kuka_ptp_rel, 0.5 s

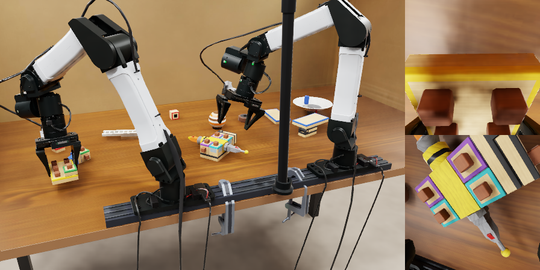R joints 40 91 64 -50 -15 40, 216 -3 108, -2 35 -94, 2 -94 -35, 95. L joints 49 114 80 -68 -10 38, 189 503 53, -26 -3 -97, 14 -99 0, 63. Camera -722 420 517, 87 -30 -40, -33 -95 -1

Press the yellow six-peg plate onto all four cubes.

R: PTP_REL {A1 -3.28, A2 -2.74, A3 -3.75, A4 3.67, A5 -4.18, A6 7.04}
R: GRIP(95.8)
L: PTP_REL {A1 -9.15, A2 -1.68, A3 3.30, A4 -2.42, A5 0.70, A6 -2.72}
L: GRIP(23.0)
